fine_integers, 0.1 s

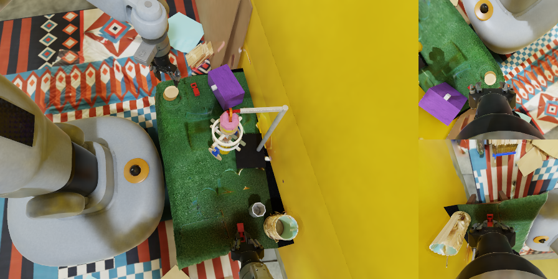R 519 -286 32, 6 49 -87, -99 13 1, 19. L 369 289 73, 0 0 -100, -81 59 0, 69. Camera 422 -247 848, 7 34 -94, 98 -19 0
51923,-28554,3191,-17894,20498,4741,1925,36883,28878,7345,14191,-28004,64,6941

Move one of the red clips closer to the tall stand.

50894,-25296,5558,-16765,21113,4419,576,36885,28878,7345,14179,-27991,43,7154
